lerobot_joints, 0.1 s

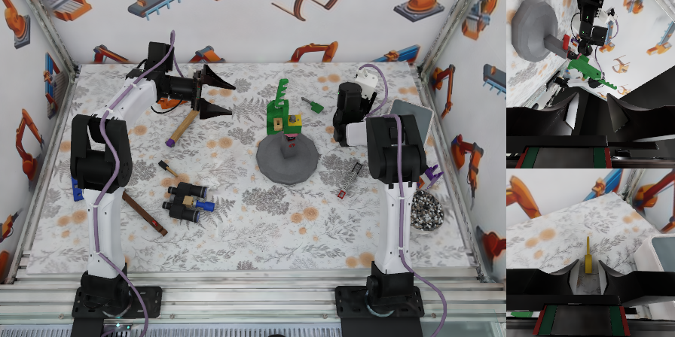R joints 6 135 79 34 32 13, 592 -337 18, 83 -46 -32, -48 -87 2, 40. L joints -10 129 106 -30 74 -68, 444 51 211, 1 -98 -20, 52 -17 84, 59. Camera -177 -3 948, 50 -1 -87, 0 -100 1
{"right_j1.pos": 6.0, "right_j2.pos": 135.4, "right_j3.pos": 79.0, "right_j4.pos": 34.4, "right_j5.pos": 32.4, "right_j6.pos": 12.5, "right_grip.pos": 43, "left_j1.pos": -10.3, "left_j2.pos": 128.6, "left_j3.pos": 106.0, "left_j4.pos": -30.1, "left_j5.pos": 73.5, "left_j6.pos": -68.2, "left_grip.pos": 64}

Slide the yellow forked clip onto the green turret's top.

{"right_j1.pos": 5.9, "right_j2.pos": 135.9, "right_j3.pos": 79.8, "right_j4.pos": 32.6, "right_j5.pos": 31.3, "right_j6.pos": 12.1, "right_grip.pos": 43, "left_j1.pos": -10.3, "left_j2.pos": 128.6, "left_j3.pos": 106.0, "left_j4.pos": -30.1, "left_j5.pos": 73.5, "left_j6.pos": -68.2, "left_grip.pos": 65}
